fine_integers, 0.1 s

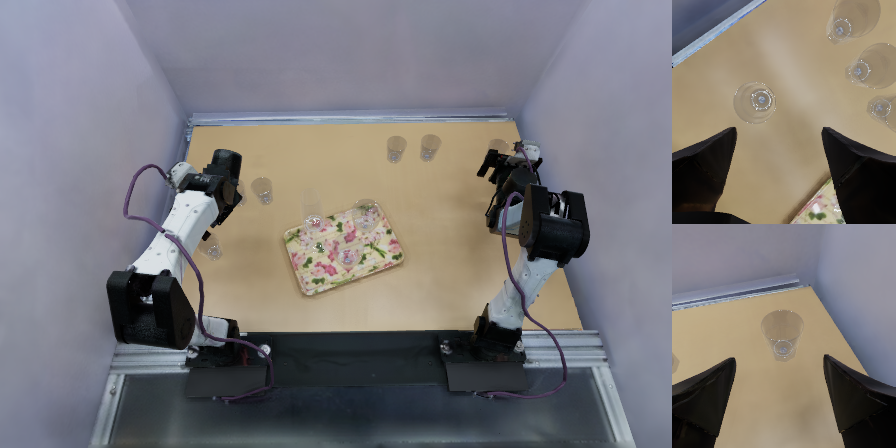R 493 -437 121, 97 -26 -4, -26 -97 0, 83. L 293 349 168, 34 58 -74, 85 -52 -2, 83. Camera -160 35 948, 48 1 -88, -1 -100 -1
49256,-43700,12127,21207,-2815,20462,8264,29299,34866,16786,-22996,-12818,-8704,8313

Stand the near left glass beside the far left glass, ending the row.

49259,-43694,12113,21214,-2820,20453,8332,25873,35135,14036,-23798,-11618,-9972,8340
